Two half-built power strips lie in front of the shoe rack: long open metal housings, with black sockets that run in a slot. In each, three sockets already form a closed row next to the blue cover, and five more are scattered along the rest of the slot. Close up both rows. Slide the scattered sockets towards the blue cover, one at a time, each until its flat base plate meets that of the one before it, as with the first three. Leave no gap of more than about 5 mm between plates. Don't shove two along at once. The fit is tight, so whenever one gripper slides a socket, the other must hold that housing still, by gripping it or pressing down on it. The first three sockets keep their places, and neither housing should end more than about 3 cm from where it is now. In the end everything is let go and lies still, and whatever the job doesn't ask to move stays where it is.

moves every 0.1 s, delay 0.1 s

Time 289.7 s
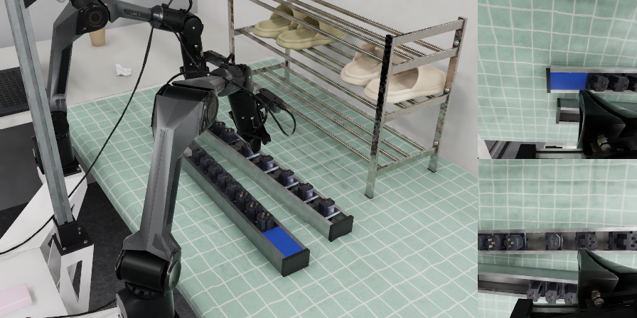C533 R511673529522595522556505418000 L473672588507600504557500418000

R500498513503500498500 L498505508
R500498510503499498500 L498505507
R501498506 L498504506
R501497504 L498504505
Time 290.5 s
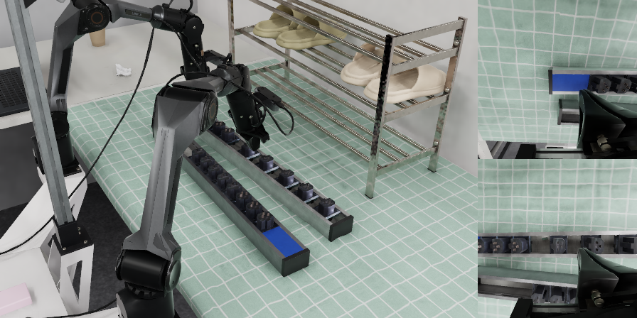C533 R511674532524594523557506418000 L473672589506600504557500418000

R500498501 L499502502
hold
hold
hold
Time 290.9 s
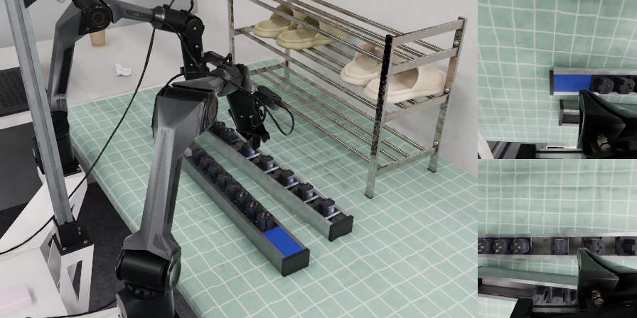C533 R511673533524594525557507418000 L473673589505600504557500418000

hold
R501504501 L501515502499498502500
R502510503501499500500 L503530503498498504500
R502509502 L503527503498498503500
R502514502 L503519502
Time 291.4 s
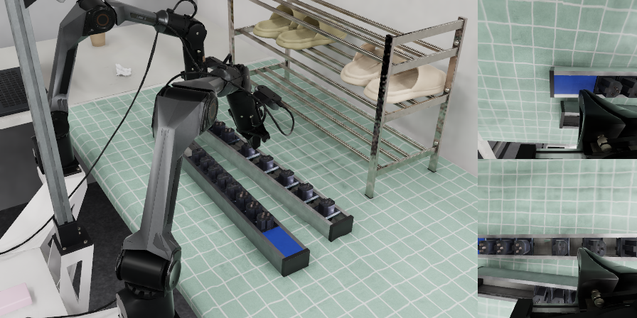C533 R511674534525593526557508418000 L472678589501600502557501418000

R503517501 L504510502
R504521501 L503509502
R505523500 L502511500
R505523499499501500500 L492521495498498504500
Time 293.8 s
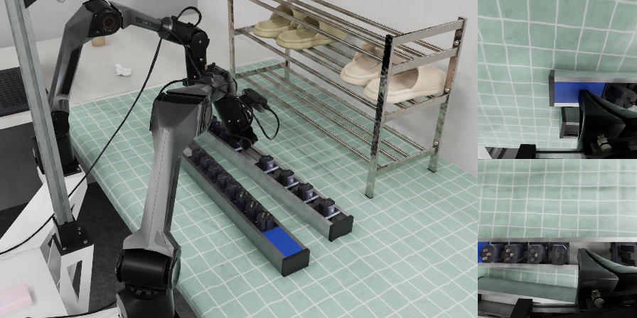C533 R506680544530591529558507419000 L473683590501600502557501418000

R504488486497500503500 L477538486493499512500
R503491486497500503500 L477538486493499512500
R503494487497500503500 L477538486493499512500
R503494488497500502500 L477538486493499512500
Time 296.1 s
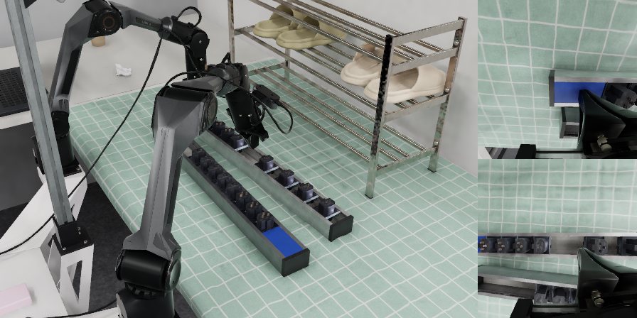C533 R512673532523594524558507419000 L473683590501600502557501418000

R525500474 L477538486493499512500
R524500474500499502500 L477538486493499512500
R525500474500499502500 L477538486493499512500
R521512482 L477538486493499512500
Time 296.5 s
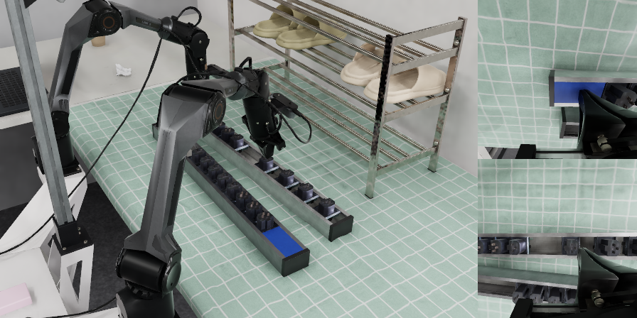C533 R520674522520596521557506418000 L473683590501600502557501418000

R516524490 L477538486493499512500
R508533500 L477538486493499512500
R503538505 L477538486493499512500
R495528515502499499500 L477538486493499512500
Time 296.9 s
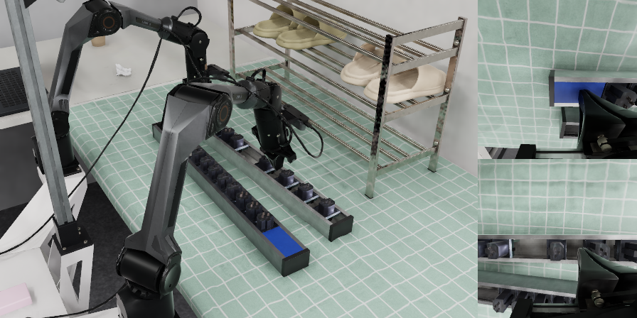C533 R524679518519596522558507419000 L473683590501600502557501418000

R487516524502500498500 L477538486493499512500
R479506534503500497500 L477538486493499512500
R476501541504500495500 L477538486493499512500
R479500538504500495500 L477538486493499512500
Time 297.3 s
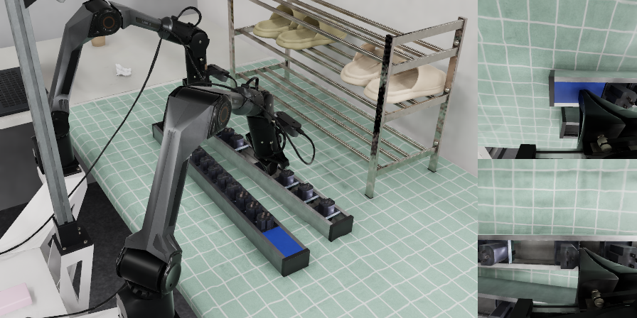C533 R520685523520595522558506419000 L473683590501600502557501418000

R477500540505500496500 L477538486493499512500
R475499541506500496500 L477538486493499512500
R474499543506500496500 L477538486493499512500
R473499544507500495500 L477538486493499512500
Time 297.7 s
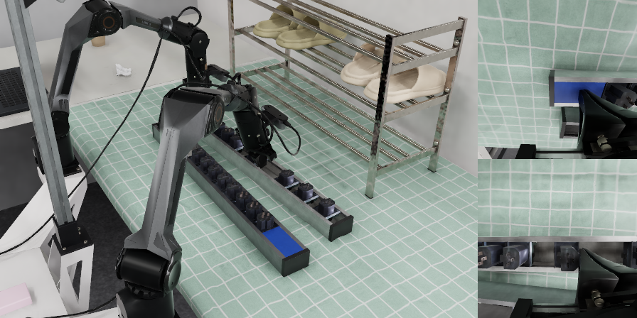C533 R515685531525594523557505418000 L473683590501600502557501418000

R477498537506499496500 L477538486493499512500
R482498530505499497500 L477538486493499512500
R487498522504499498500 L477538486493499512500
R489498520505499499500 L477538486493499512500
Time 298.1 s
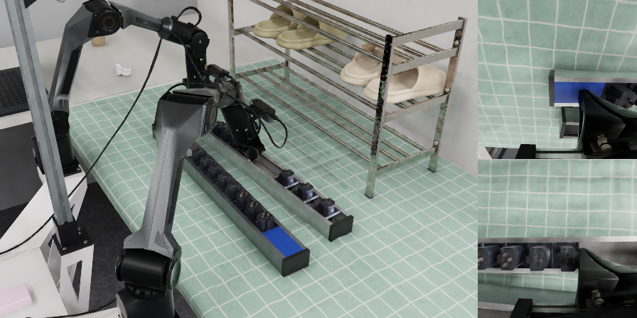C533 R510685538529593524557503418000 L473683590501600502557501418000

R497493507505498501500 L477538486493499512500
R504488496504497503500 L477538486493499512500
R510485488503497503500 L477538486493499512500
R511487487502498503500 L477538486493499512500
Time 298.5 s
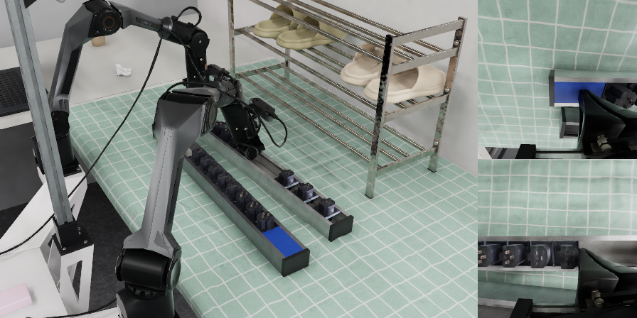C533 R510684538527593525557505418000 L473683590501600502557501418000

R514477479500499503500 L477538486493499512500
R513466473498499504500 L477538486493499512500
R509472479498499503500 L477538486493499512500
R505484488 L477538486493499512500
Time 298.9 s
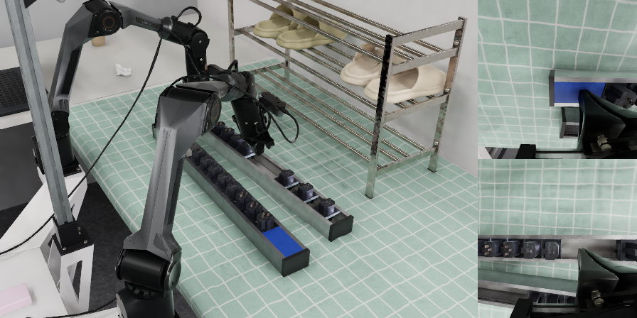C533 R514675531523594525558507419000 L473683590501600502557501418000

R501496498 L477538486493499512500
L477538486493499512500
L477538486493499512500
L477538486493499512500
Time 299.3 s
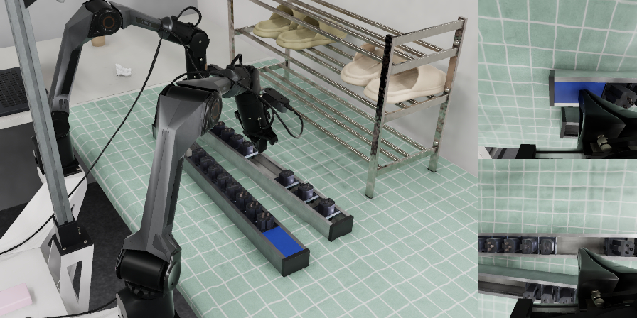C533 R515673529522595524558507419000 L473683590501600502557501418000

L477538486493499512500
L477538486493499512500
R509501489500500501500 L477538486493499512500
R518501477499500502500 L477538486493499512500
R524502471 L477538486493499512500
R528501469499501502500 L477538486493499512500
R528500469 L477538486493499512500
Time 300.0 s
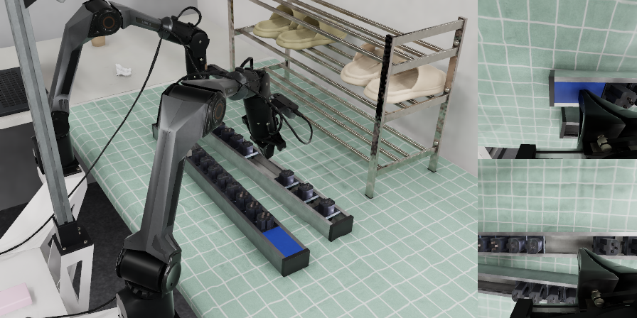C533 R520674521519596522558507419000 L473683590501600502557501418000

R525500470500499502500 L477538486493499512500
R526500469 L477538486493499512500
R526500469500499501500 L477538486493499512500
R526500471 L477538486493499512500
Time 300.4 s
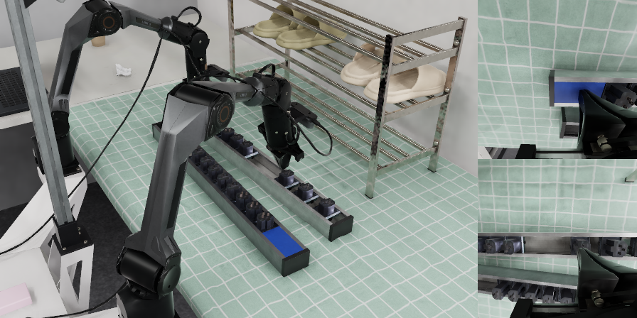C533 R528674511517597520558507419000 L473683590501600502557501418000

R520512480 L477538486493499512500
R515524488 L477538486493499512500
R508533497 L477538486493499512500
R504539502 L477538486493499512500
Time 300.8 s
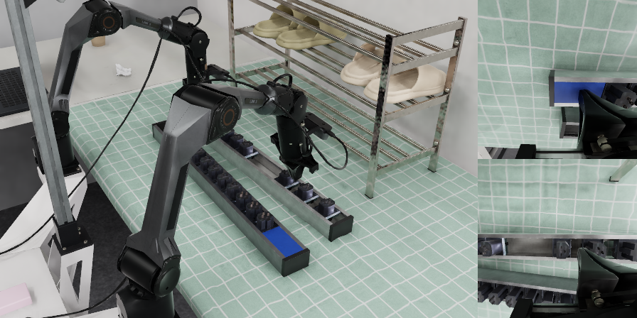C533 R534677504516597520558507419000 L473683590501600502557501418000

R495529513 L477538486493499512500
R488516522502500499500 L477538486493499512500
R480506532 L477538486493499512500
R477501538503501497500 L477538486493499512500
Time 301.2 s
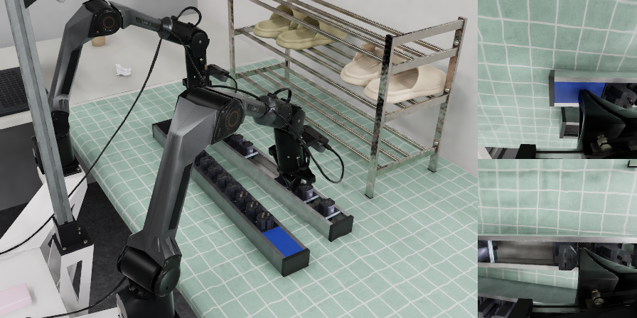C533 R533685506516597520558508419000 L473683590501600502557501418000

R477501539503501497500 L477538486493499512500
R474500542504501497500 L477538486493499512500
R472500544504500497500 L477538486493499512500
R474500542504500497500 L477538486493499512500
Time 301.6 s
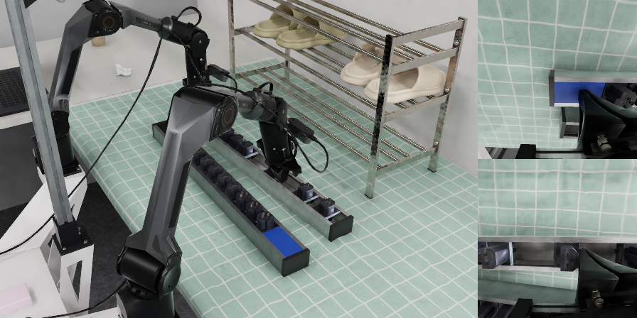C533 R526685515519596521558506418000 L473683590501600502557501418000

R473500543505500496500 L477538486493499512500
R472500544505500496500 L477538486493499512500
R473500542505500496500 L477538486493499512500
R479499534505500497500 L477538486493499512500
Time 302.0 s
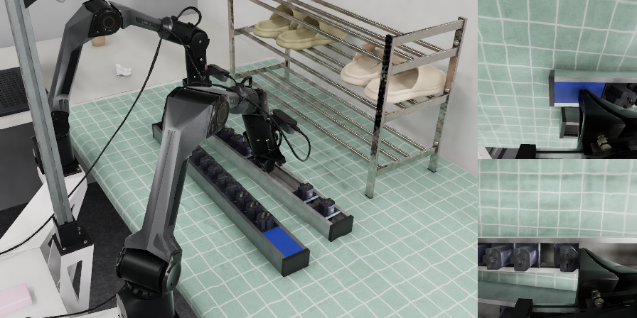C533 R519685526523595523557506418000 L473683590501600502557501418000

R484499526504500498500 L477538486493499512500
R489499518503500498500 L477538486493499512500
R490499518504499499500 L477538486493499512500
R497494506504498501500 L477538486493499512500
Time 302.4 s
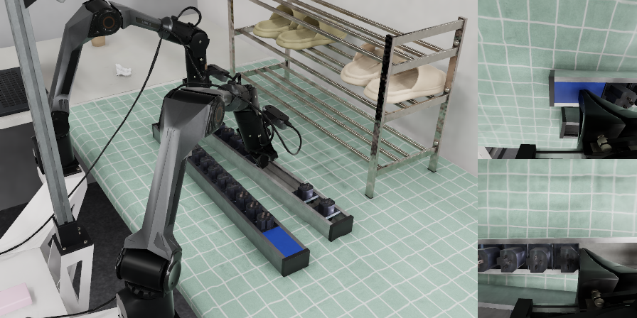C533 R517685530526594521556503417000 L473683590501600502557501418000

R504489495503498502500 L477538486493499512500
R509486487503498503500 L477538486493499512500
R511486484502499503500 L477538486493499512500
R514476477500499503500 L477538486493499512500
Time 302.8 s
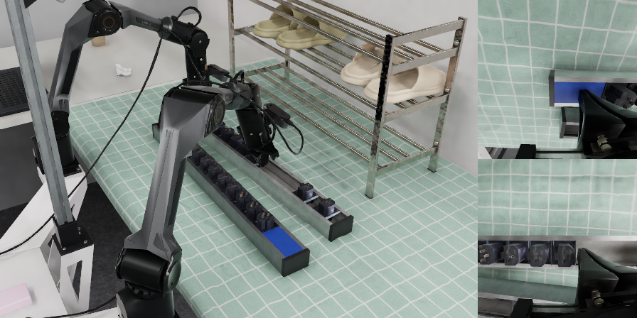C533 R517682528523595523557506418000 L473683590501600502557501418000

R512465472499499503500 L477538486493499512500
R507472478 L477538486493499512500
R503484487 L477538486493499512500
R500497496 L477538486493499512500
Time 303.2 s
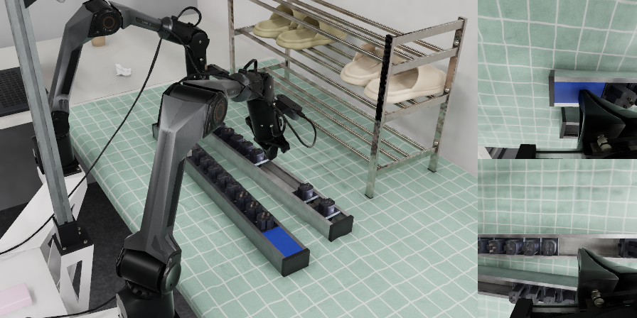C533 R521673521520595524558508419000 L473683590501600502557501418000

R499502498 L477538486493499512500
L477538486493499512500
L477538486493499512500
L477538486493499512500
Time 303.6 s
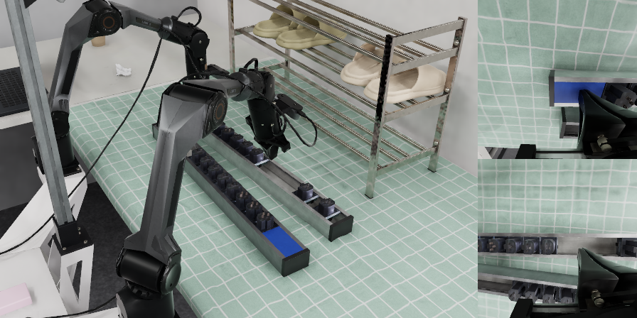C533 R521673521520595523558508419000 L473683590501600502557501418000

L477538486493499512500
L477538486493499512500
L477538486493499512500
L477538486493499512500
R509499488499500501500 L477538486493499512500
R518500476 L477538486493499512500
R523500470498500502500 L477538486493499512500
